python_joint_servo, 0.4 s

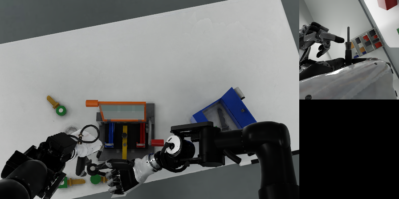R joints 68 -8 -12 84 82 -11 -18, 282 149 172, 38 92 4, -43 22 -88, 11, tips -19 120 199, -21 159 219, -32 110 174, -53 115 167, -72 125 156. L joints -122 17 68 -101 47 1 -14, 297 158 187, -58 1 -81, 63 -63 -46, 59, tips 29 101 189, 31 194 198, 39 126 148, 60 131 142, 81 134 135. Camera 170 16 1276, 25 -6 -97, -24 -97 0
right.servo_j([1.194, -0.145, -0.217, 1.459, 1.428, -0.189, -0.307])
right.gripper.move(0.011)
right.move_thumb(-0.019, 0.120, 0.199)
right.move_index(-0.021, 0.159, 0.219)
right.move_middle(-0.032, 0.110, 0.174)
right.move_ring(-0.053, 0.115, 0.167)
right.move_little(-0.072, 0.125, 0.156)
left.servo_j([-2.124, 0.301, 1.183, -1.758, 0.812, 0.024, -0.245])
left.gripper.move(0.059)
left.move_thumb(0.029, 0.101, 0.189)
left.move_index(0.031, 0.194, 0.198)
left.move_middle(0.039, 0.126, 0.148)
left.move_ring(0.060, 0.131, 0.142)
left.move_little(0.081, 0.134, 0.135)

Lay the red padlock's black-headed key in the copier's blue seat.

right.gripper.move(0.000)
left.servo_j([-2.095, 0.291, 1.183, -1.793, 0.818, 0.068, -0.207])
left.gripper.move(0.056)
